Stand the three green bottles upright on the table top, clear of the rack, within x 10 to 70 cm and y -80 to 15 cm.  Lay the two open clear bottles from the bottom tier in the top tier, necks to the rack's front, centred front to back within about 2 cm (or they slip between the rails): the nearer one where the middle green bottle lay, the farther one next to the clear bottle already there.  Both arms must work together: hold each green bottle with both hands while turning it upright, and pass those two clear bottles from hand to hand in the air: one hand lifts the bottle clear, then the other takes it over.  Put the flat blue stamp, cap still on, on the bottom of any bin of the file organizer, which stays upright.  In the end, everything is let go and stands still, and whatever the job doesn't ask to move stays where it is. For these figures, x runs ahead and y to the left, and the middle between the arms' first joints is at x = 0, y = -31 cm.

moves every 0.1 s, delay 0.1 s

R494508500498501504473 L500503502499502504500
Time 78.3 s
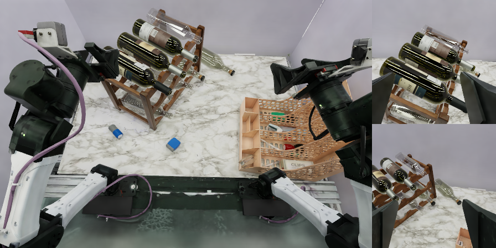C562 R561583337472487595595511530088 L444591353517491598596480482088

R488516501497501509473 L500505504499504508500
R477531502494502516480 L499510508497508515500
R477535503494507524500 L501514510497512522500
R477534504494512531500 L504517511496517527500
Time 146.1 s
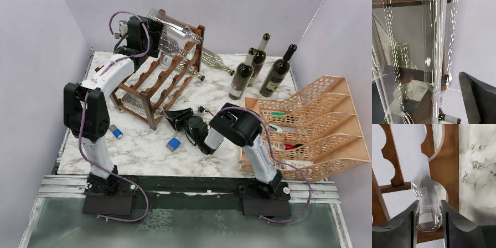C562 R481697368443516581506599485029 L475640429512533594526408529085

R504490498499500496490 L497512485494500502500
R508482495497501493490 L496507474494500502500
R516473491496500490490 L495498458495501501500
R525468486494500489490 L494485450498501500500
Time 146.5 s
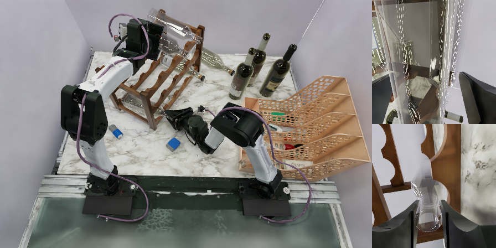C562 R481695368443518580509598484029 L474641424512535593527409531085

R536469482494500490490 L491474446502501497500
R542470481495500493490 L489469445505501495500
R545471479495500495490 L491465445508502492500
R546470479496499496490 L495463446510503490500
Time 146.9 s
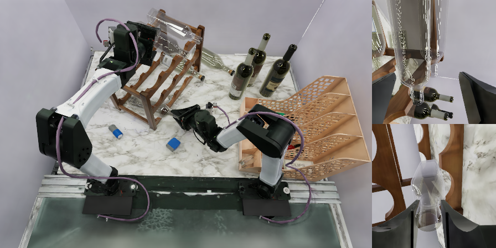C562 R491687363446530579521595478029 L470628406515528595523406525085

R545468478497499498490 L510465445510504489500
R546466478497498499490 L523468444509503489500
R547464478498498501490 L538478444506501490500
R549461479499498503490 L542488446503498492500
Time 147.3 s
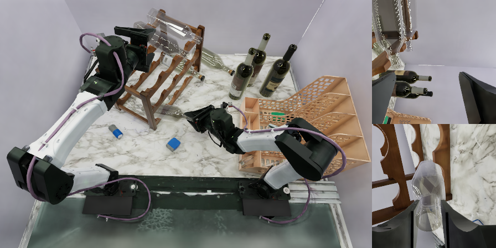C562 R506681357448538576529592474029 L473613385522512597512401510085

R550460479500498504490 L542495450501495493500
R550461479500498504490 L538499453499491495500
R547460479500498505490 L536499454499489496500
R545459478500497506490 L535499454500488496500
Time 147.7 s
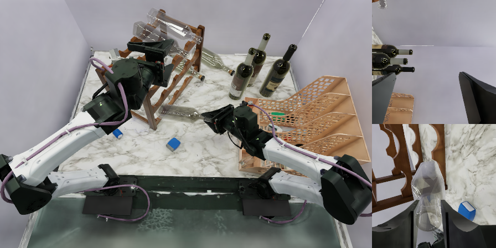C562 R524673351450542576532590471029 L490605363528503596501400503085

R531443482503496510490 L532497457501487497500
R516426486506494514490 L530492460502486496500
R498404492510492518490 L525494471501486498500
R490386497515491522490 L521494479501488499500
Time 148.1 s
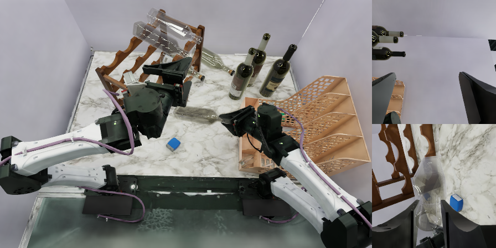C562 R539666347454548575533588465030 L502602344526499597494400501085

R488377499518491524490 L509496493501490501500
R489375499519492525490 L504500502500492503500
R490378498518493525490 L504503506500494505500
R491381498516494525490 L507506505500497507500
